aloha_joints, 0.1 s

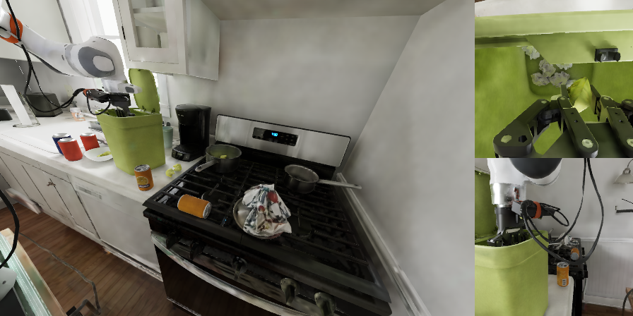R joints 8 -4 11 -122 0 121 24, 513 183 202, 6 3 -100, 6 100 3, 31. Camera 139 -589 438, 82 37 -44, 46 -88 10
[0.144, -0.077, 0.197, -2.127, -0.006, 2.120, 0.417, 0.35]

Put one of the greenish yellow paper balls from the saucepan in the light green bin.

[0.144, -0.076, 0.200, -2.181, -0.045, 2.181, 0.424, 0.56]
